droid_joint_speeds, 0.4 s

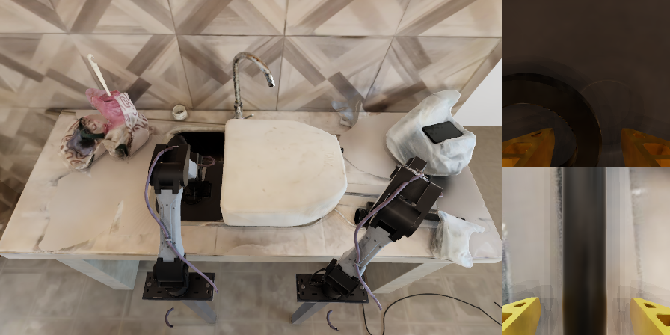R joints -39 110 63 -31 23 58, 251 -512 21, -8 -42 -90, -99 16 1, 61. L joints 0 141 69 -7 1 0, 404 232 -152, 19 -1 -98, -1 -100 1, 45. Camera -184 8 979, 54 1 -84, 1 -100 0

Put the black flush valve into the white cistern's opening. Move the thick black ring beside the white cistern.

[0.00, 0.00, 0.00, 0.00, 0.00, 0.00, 0.36, 0.00, 0.00, 0.01, 0.00, 0.00, 0.00, 0.52]
